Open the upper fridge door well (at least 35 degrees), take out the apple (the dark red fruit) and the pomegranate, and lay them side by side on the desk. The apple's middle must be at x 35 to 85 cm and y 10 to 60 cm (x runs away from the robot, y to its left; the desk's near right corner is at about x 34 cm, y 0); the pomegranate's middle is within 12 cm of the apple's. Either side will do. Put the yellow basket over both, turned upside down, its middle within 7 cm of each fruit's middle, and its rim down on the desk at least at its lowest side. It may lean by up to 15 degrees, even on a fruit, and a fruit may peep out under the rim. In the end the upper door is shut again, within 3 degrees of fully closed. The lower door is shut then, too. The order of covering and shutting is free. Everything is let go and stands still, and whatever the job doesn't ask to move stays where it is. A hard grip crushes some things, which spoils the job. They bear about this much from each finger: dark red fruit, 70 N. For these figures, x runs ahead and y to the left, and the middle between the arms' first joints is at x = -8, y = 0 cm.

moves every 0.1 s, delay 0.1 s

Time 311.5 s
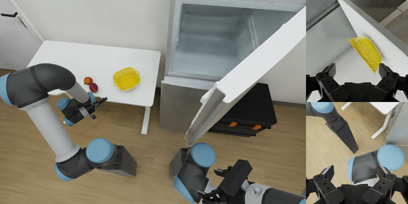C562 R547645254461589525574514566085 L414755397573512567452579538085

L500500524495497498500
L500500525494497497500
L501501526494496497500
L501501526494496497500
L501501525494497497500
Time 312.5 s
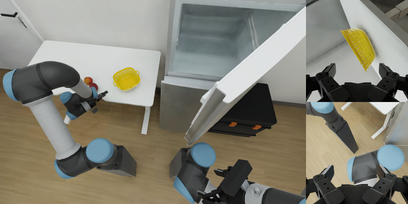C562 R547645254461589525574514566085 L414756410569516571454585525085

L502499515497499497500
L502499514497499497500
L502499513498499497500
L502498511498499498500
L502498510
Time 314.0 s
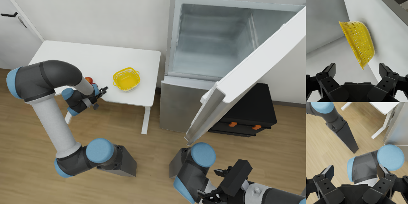C562 R547645254461589525574514566085 L413756418568516572459589518085

L502499506
L502499506
L502499506499499499500
L502499506
L502499505
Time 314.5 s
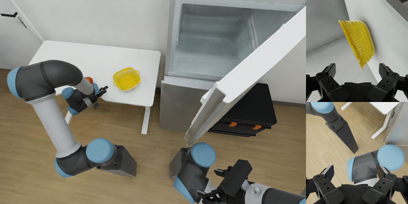C562 R547645254461589525574514566085 L413756419567517572460590517085

L502498504
L502498503
L502498502
L502498502
L502498501
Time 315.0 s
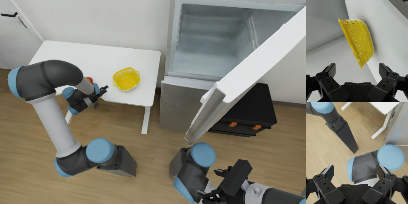C562 R547645254461589525574514566085 L414756420567517572460590516085

L501498501
hold
hold
hold
hold
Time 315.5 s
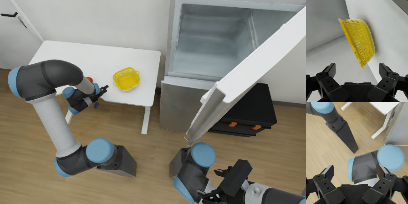C562 R547645254461589525574514566085 L414756420567517572460590516085

hold
L503502503495499494485
L507504507491498488485
L511505510487498483470
L513507512485497479470
L515508513483497477465
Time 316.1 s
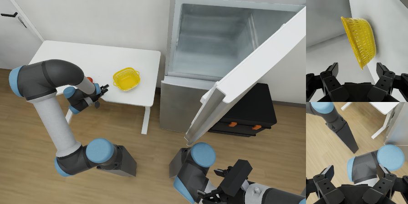C562 R547645254461589525574514566085 L415756422567515572467594511073

L515508514483497476469
L516508514486497481474
L517507515489498486479
L518507515493499491489
L518506515495499494495
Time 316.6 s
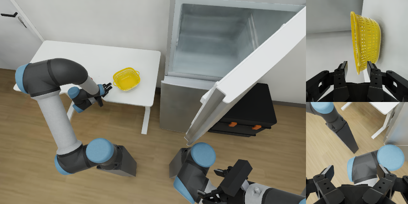C562 R547645254461589525574514566085 L420757427568511572488599497038

L518506516496499496500
L518505516497499496500
L513505513497500497466
L509504509498500498466
L505503505499500499466
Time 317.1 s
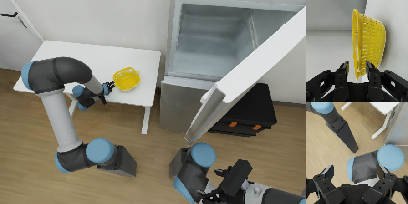C562 R547645254461589525574514566085 L424758431568510573493599493034

L503503502
L502503501499500500477
L501503500499500500491
L501503500499500500493
L500503500499500500493
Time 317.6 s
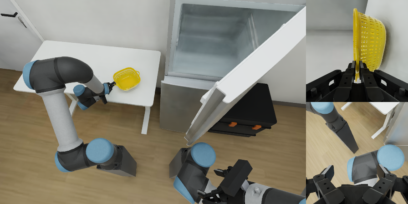C562 R547645254461589525574514566085 L425758432568510572493599492007

L500503499500500500493
L500503499
L500503499
L500503499
L500503499
L500489498
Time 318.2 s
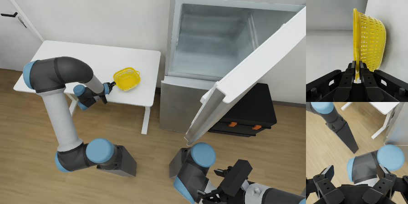C562 R547645254461589525574514566085 L425758433568510572493600493007

L500474499
L500461499505501506493
L500452499511502512493
L500448498517502517494
L500447498521503521494
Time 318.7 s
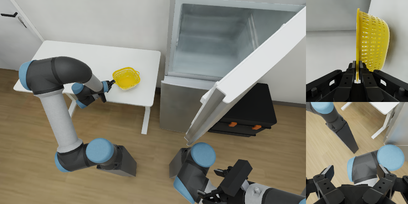C562 R547645254461589525574514566085 L425750433568510572489599496006

L500449498523503523494
L500452499524504524494
L500457499524504525494
L500461499524504525494
L500465499525504525494
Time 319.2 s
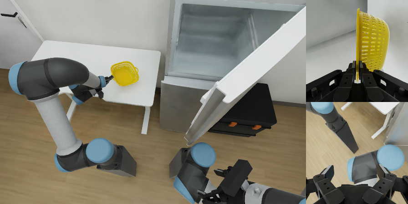C562 R547645254461589525574514566085 L425736432568511572466592519006

L500468500525503525494
L500471500525503525494
L500474500525503525494
L500481500519503519494
L500487500513502513494
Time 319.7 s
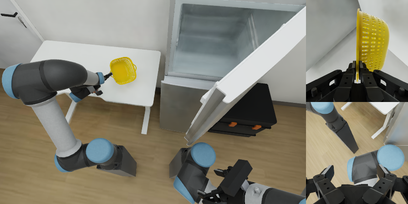C562 R547645254461589525574514566085 L425727432568511573445572541006

L500492500507501507494
L500495500504501504494
L500496500
L500497500
L500497500
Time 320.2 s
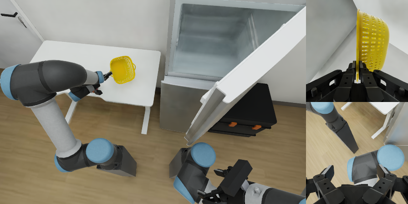C562 R547645254461589525574514566085 L426725432568511572439564547006

L499498500
hold
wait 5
L497501500502499501494
L495502500504499504494
L491503499507499507494
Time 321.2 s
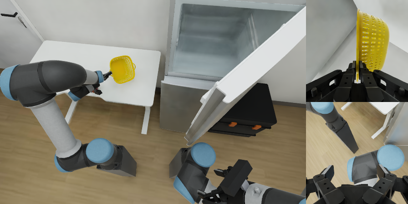C562 R547645254461589525574514566085 L425724432568511572439563548006

L486505498510499510494
L482506497513499513494
L478508496516498516494
L475509495519498519494
L472510494521498522494
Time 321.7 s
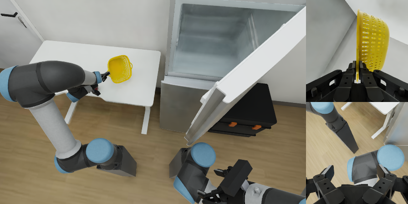C562 R547645254461589525574514566085 L421725432566510574432549554006

L469511493523497525494
L466511492524497528494
L464512490526497530494
L462512489527497532494
L460513488527496533494
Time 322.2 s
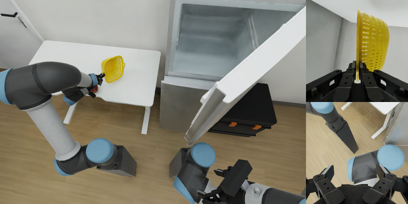C562 R547645254461589525574514566085 L411727430561509579421515560006

L459513487528496535494
L458514486528496536494
L458514484528496538494
L458514483528496538494
L459514482527495539494
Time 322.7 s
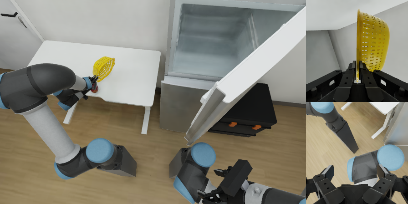C562 R547645254461589525574514566085 L398730427555507583422468554006

L459514481526495539494
L460514481525495539494
L462513481524495539494
L463513480523495538494
L465513480521495537494
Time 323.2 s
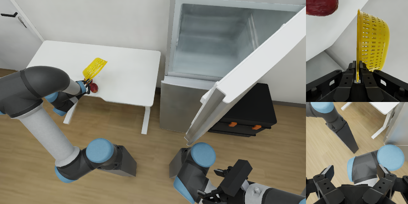C562 R547645254461589525574514566085 L386733421548505588442427536006

L467512480520495536494
L470512481518495534494
L472511482516496532494
L475510483515496529494
L478510484513496526494
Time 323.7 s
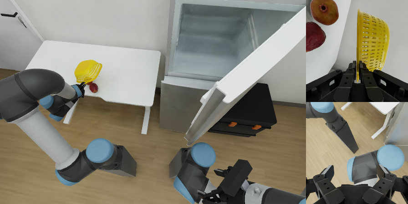C562 R547645254461589525574514566085 L376735416541504591473405517006

L481509486511497523494
L485508487509497519494
L488507490507498515494
L492506492504498511494
L496505494502499507494
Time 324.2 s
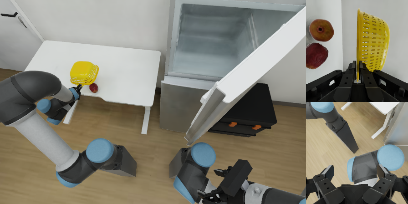C562 R547645254461589525574514566085 L370737412538503593496400505006

L498504496501499504494
L500504497
L501504498
L501504498
L501503498
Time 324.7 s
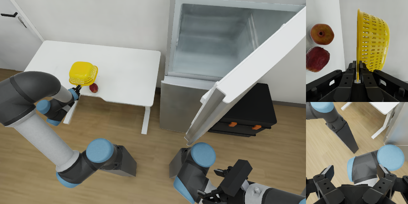C562 R547645254461589525574514566085 L369737411537503593501400503006

L501503499
hold
hold
hold
hold
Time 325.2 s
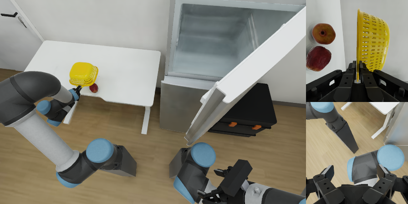C562 R547645254461589525574514566085 L369738411536504593501400504006

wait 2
L500505500
L500511500
L500517500
L500520501
L500522501
L500523501
L500519501
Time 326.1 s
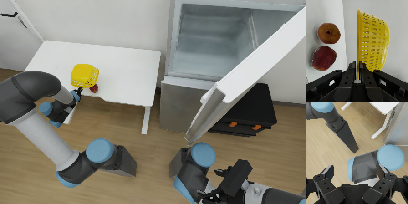C562 R547645254461589525574514566085 L369743411536504593500400504006

L500519501
L500520501500501500494
L500521502
L500522502
L499523501
